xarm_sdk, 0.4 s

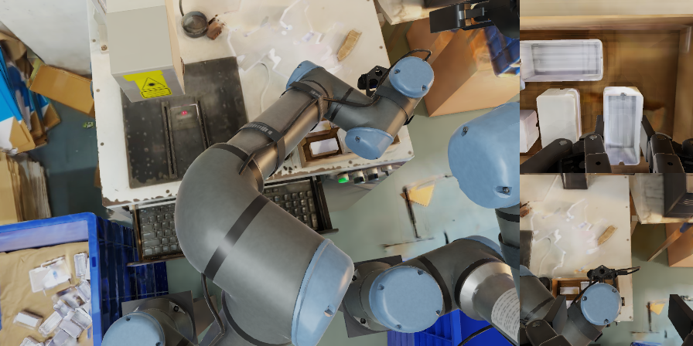R 382 -336 502, 47 -1 -88, 1 -100 2, 87. L 380 -321 29, 0 0 -100, 3 -100 0, 31. Camera 78 8 1013, 25 -4 -97, -17 -99 0
right.set_servo_cartesian([381.9, -336.0, 501.7, 179.0, -27.8, 1.2])
right.set_gripper_position(849)
left.set_servo_cartesian([380.2, -320.7, 28.6, 180.0, 0.0, 1.9])
left.set_gripper_position(303)

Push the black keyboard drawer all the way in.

right.set_servo_cartesian([381.8, -336.0, 501.8, 179.0, -27.8, 1.1])
left.set_servo_cartesian([371.7, -314.2, 69.3, 179.9, -0.8, 1.8])
left.set_gripper_position(449)
